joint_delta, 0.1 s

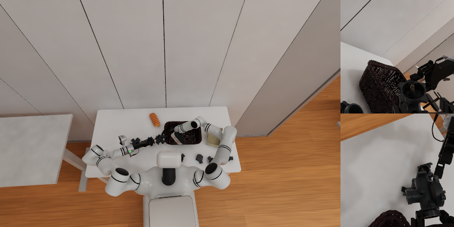R joints 57 80 -138 -78 103 44 -107, 378 6 179, 11 63 -77, 55 60 57, 36. L joints -43 -78 23 -60 118 77 -60, 333 109 186, 39 -91 -16, -55 -37 75, 62. Camera -190 -2 1444, 51 -3 -86, -5 -100 0

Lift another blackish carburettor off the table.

R474513535533546526401464 L531460490565500541489501
